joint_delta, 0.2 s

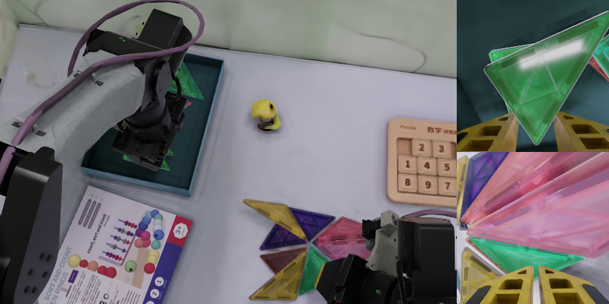R joints 7 64 19 -25 -30 28, 183 -123 23, 24 53 -81, -18 -80 -58, 3. L joints -15 113 79 -55 1 -89, 349 135 32, 0 -2 -100, 96 -28 1, 27. Camera 56 -2 817, 35 4 -94, 11 -99 0

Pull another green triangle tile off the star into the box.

R500500500500500500501 L504503493509490489486
